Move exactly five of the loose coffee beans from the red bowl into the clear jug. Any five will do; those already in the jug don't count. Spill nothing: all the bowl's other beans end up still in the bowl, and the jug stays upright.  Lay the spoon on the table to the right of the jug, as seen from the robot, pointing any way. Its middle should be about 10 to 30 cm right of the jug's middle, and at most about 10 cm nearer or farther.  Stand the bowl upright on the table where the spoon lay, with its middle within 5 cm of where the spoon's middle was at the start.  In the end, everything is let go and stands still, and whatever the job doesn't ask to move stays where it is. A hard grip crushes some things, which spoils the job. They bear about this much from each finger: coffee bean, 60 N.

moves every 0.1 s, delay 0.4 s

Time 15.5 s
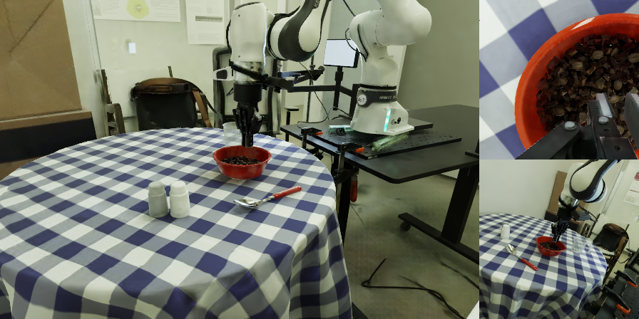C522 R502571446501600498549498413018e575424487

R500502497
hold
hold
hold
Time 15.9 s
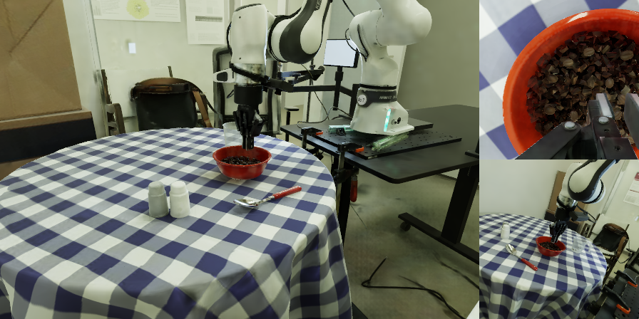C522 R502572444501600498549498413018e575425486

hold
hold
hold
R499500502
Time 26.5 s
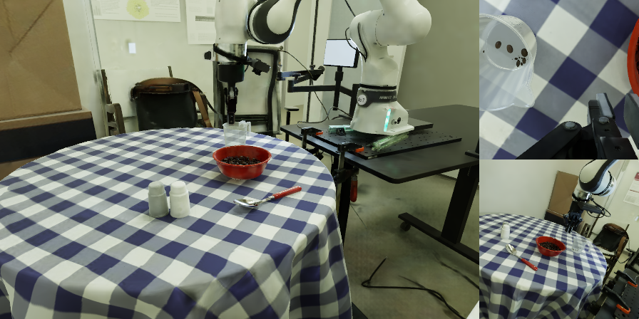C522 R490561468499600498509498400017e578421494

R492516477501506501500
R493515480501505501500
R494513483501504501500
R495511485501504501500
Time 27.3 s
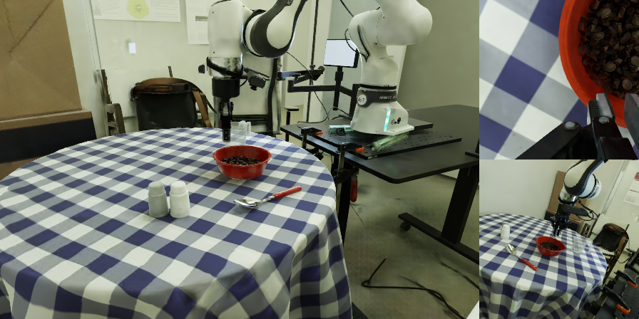C522 R487569453500600499502499400017e572427485

R497509488501504501500
R498509490501503501500
R498507493501503501500
R498506495
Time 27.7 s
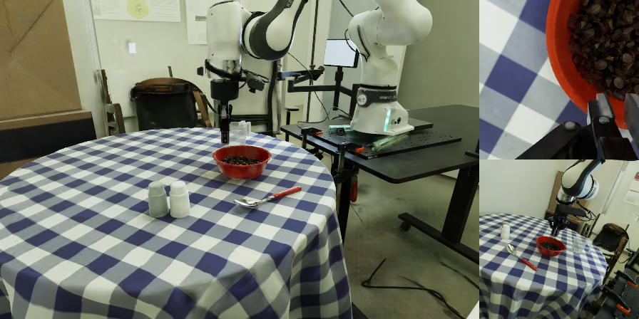C522 R487570451500600500501500400017e571428484

R498505496
R498505497
R499505497
R499504497
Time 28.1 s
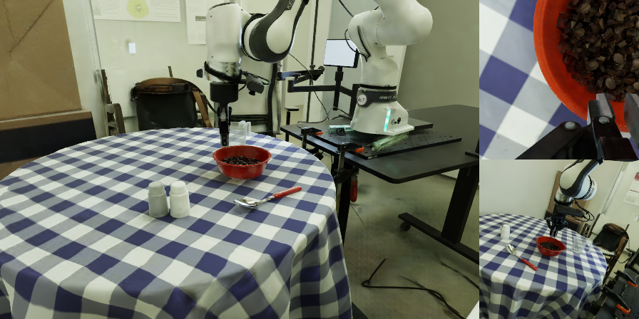C522 R486571449500600500501500400017e570429483

R498503498
R498502500
R497500502
R498499503
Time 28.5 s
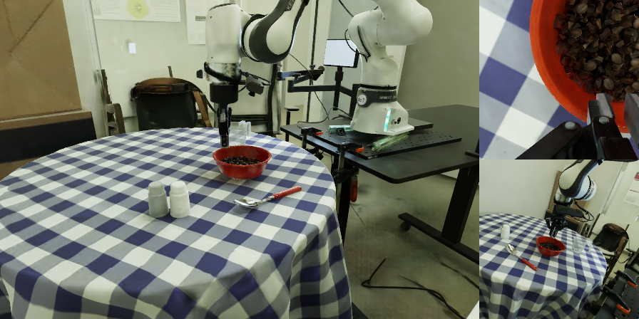C522 R486571449500600500499500400017e570430482

R499499502
hold
hold
hold
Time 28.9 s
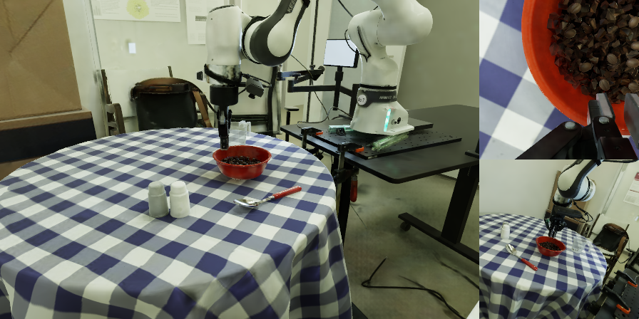C522 R486572448500600500498500400017e569430481

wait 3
R502507501500505500500
R504514501500510500500
R505517501500511500500
R505519501500509500500
R505518500499507499500
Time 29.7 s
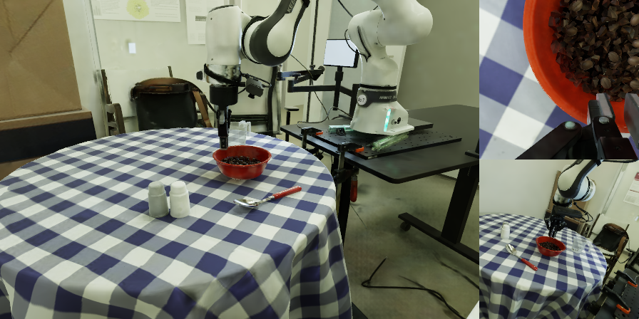C522 R486572448499600500498500400017e569430481

R505515500499505499500
R504511499499504499500
R503509498499503500500
R502509498
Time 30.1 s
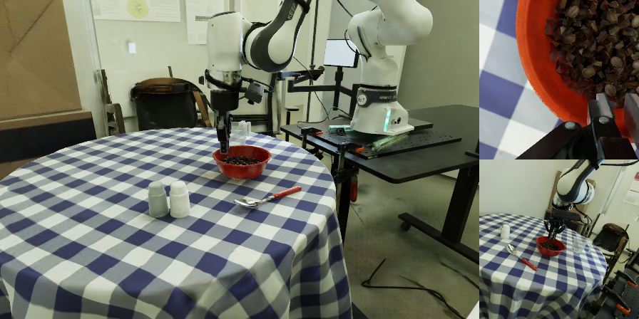C522 R486576449499600501489501401017e568432480

R502508498
R502508498
R502508498
R502506498
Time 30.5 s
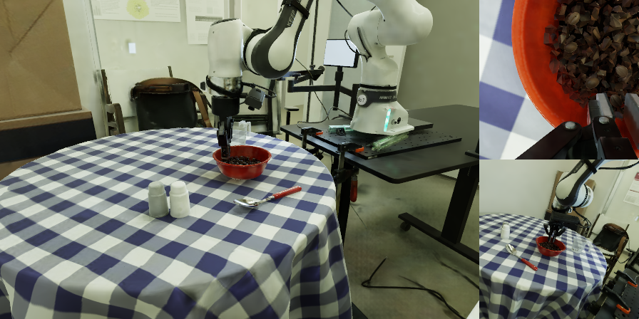C522 R487579449499600502487502401017e567434478

R502505497
R502503497
R502502497
R502502497
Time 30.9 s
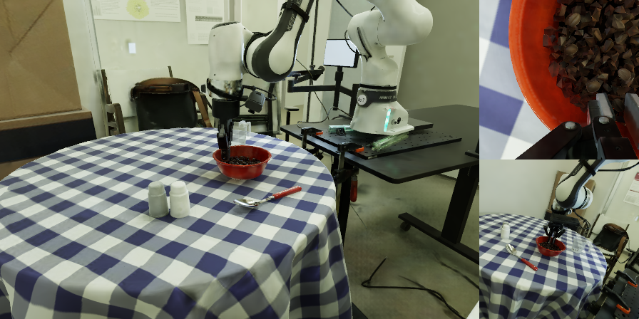C522 R487581449499600502487502401017e566435478

R502502497
R502502497
R501501498
R501501498499500499483
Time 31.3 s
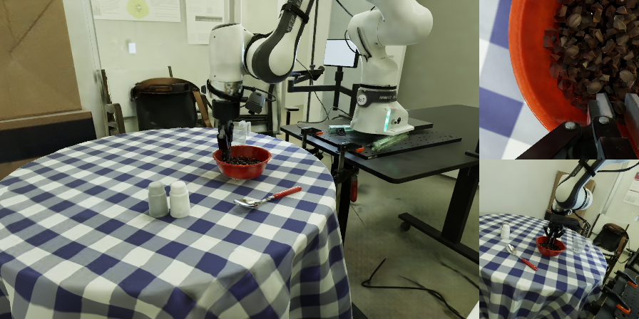C522 R487582449499600502486502401017e566435477

R500501499499499499483
R500500499499499500486
R500500499500499500493
R500500500500499500493
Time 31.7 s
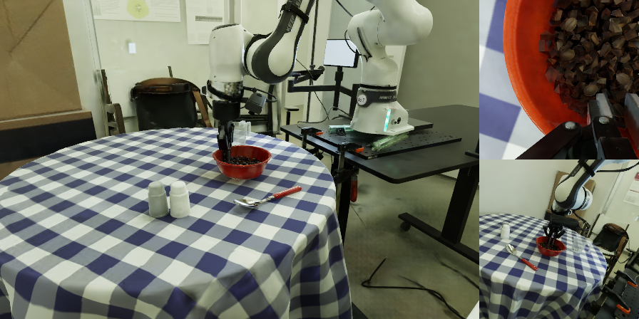C522 R487582449499600501485501401016e566435477

R500500500500499500493
hold
R499487501500498500493
R499475501
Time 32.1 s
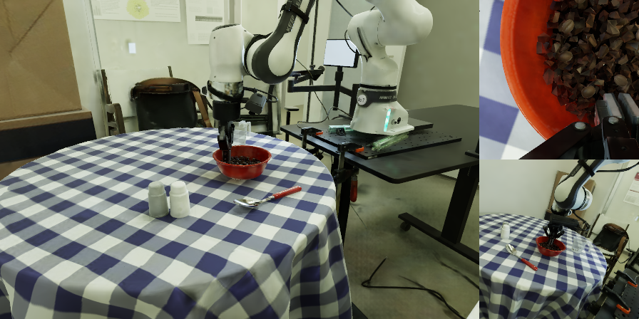C522 R488582448499600501485500401007e566435477

R500453505500495499493
R503434510500493499493
R506435525501492499493
R510444539501493499493
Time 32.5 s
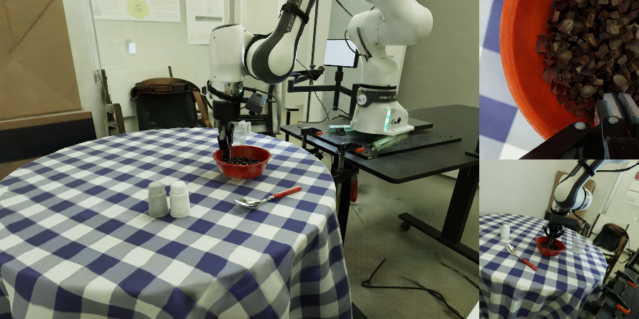C522 R487582448499600500486500401007e567434478

R515458550502493498493
R517474543502495498493
R517485544502495498493
R517491546502495498493
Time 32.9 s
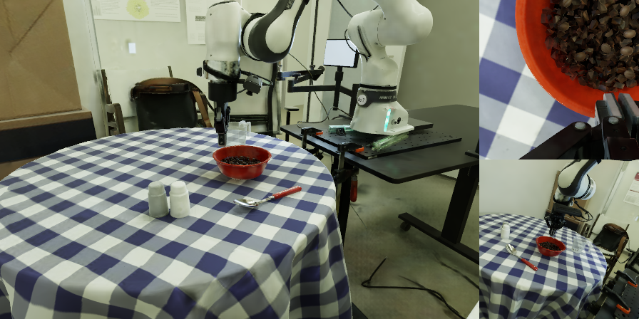C522 R485568449498600499492498400007e571429482

R517494552502495499493
R514494544502496499493
R513493545501496500493
R513493545501495501493
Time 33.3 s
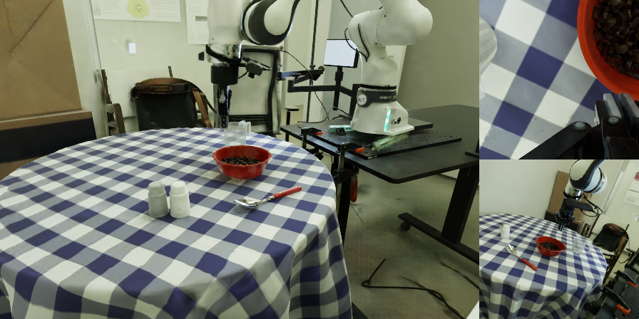C522 R486561460499600499497499400007e576423489

R513494550501495501493
R512494542501496501493
R512496542500496501493
R511498543500495501493
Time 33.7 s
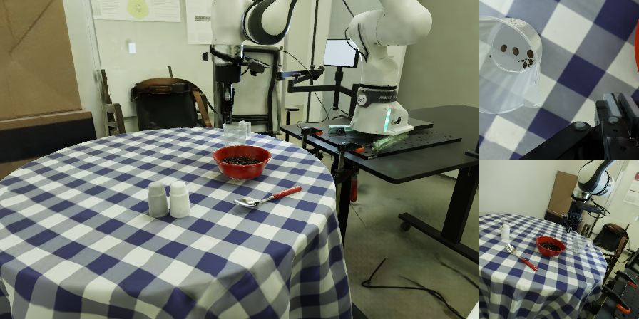C522 R489561472500600500501500400007e578421493

R511500542500495501493
R510512534500496501493
R509520523
R508522512
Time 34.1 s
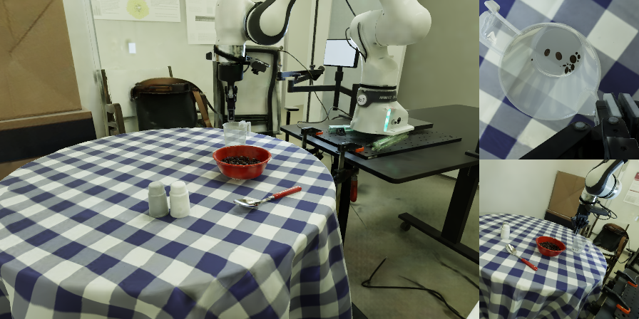C522 R490562484500600500505500400007e579420497

R506524506
R503524502
R502521501
R501518502
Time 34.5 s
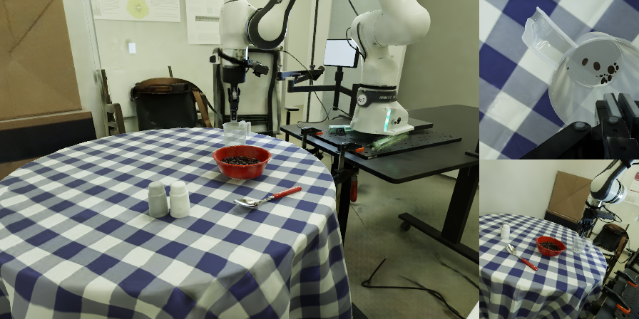C522 R492565494500600500509500400007e578420499

R500515502
R500510502
R499509501
R498508501
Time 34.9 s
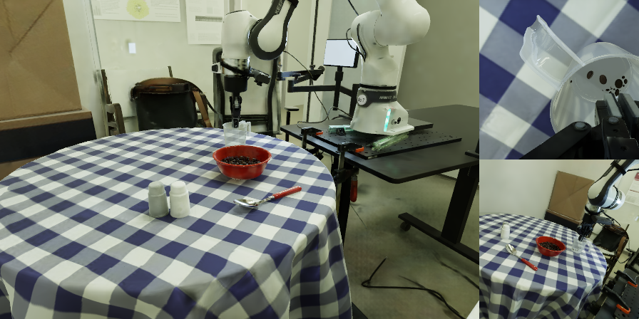C522 R493572494500600500510500400007e574422498

R498509501
R498509501
R498507501
R497504501
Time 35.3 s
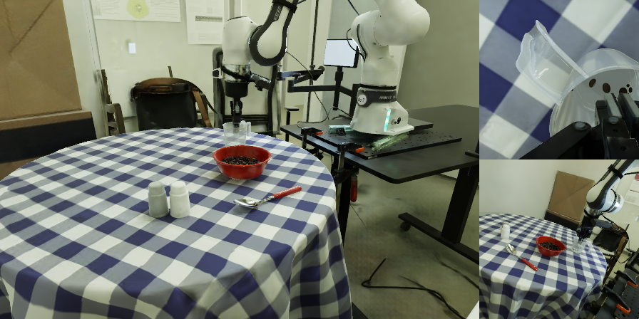C522 R494575494500600500510500400007e572424497

R497501501
R497500500
R497499500
R498500500
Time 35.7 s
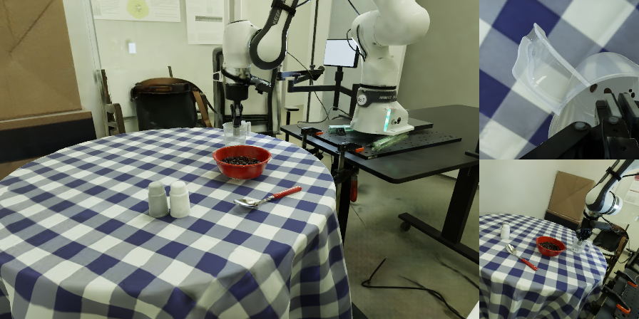C522 R494578495500600500510500400007e570425496

hold
hold
hold
hold
hold
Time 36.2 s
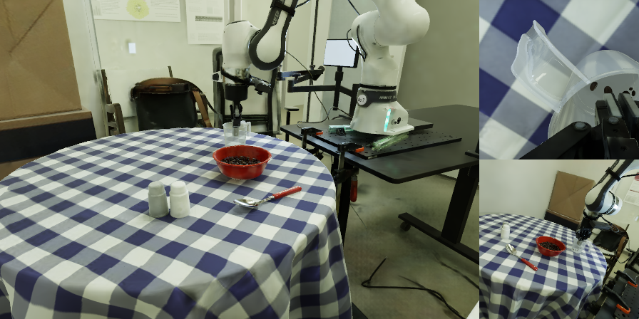C522 R494578494500600500510500400007e570425496

R500500500500500500514
R500499500500500500510
R500488500500500500509
R500476500
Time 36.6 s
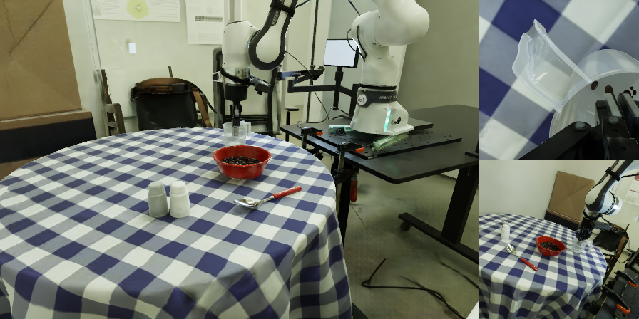C522 R493578495499600500509500400007e570425496

R501455499500498500500
R503436498501497499500
R505441483501496498500
R506454468501496498500
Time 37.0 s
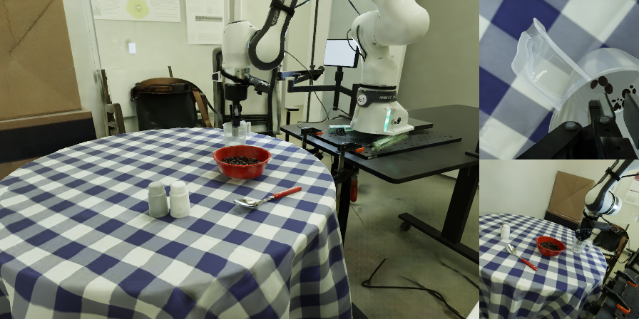C522 R493578494499600500509500400017e570425497

R507472459501495498500
R506489456502495498500
R504498455502495498500
R501503455503496498500
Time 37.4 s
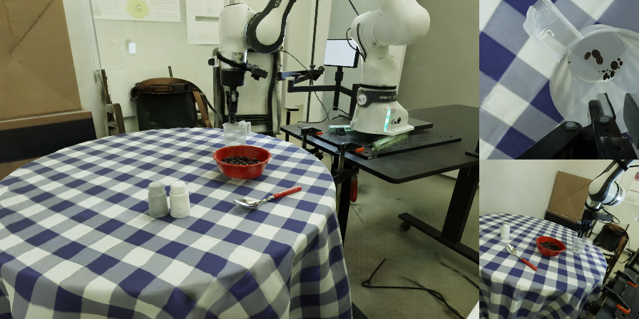C522 R490563491498600499515499401017e577420499

R500504469503498498500
R499508469503498498500
R498511467503498498500
R497513461503498498500
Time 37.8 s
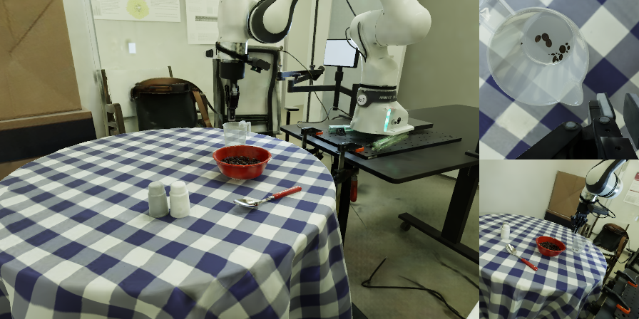C522 R490560478498600498521498402017e580419497

R498510469503499498500
R498512467503499498500
R497514467503499498500
R497515465502499498500
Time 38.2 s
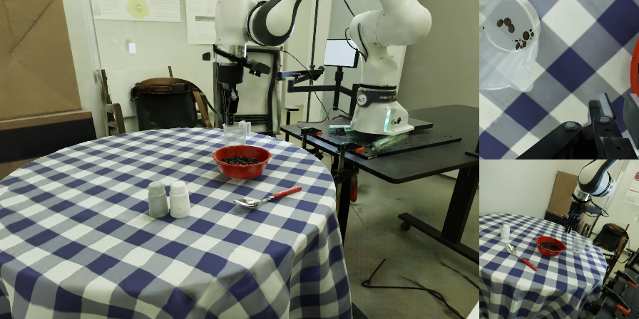C522 R489562467498600498526498403017e578421493

R498513470502499498500
R498512473502500498500
R499510478502500498500
R499508481502501498500
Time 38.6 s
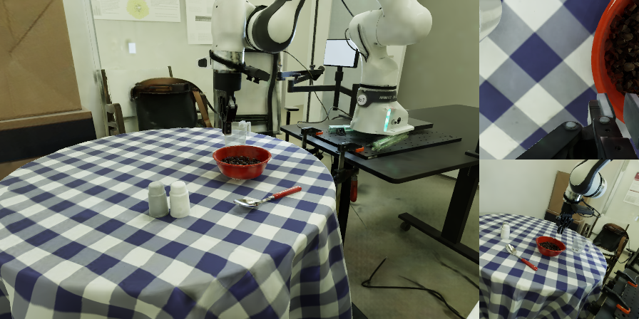C522 R487565457498600498529499404017e574425488

R500506483502501498500
R501505486502502498500
R502504488502502498500
R503503490502502498500
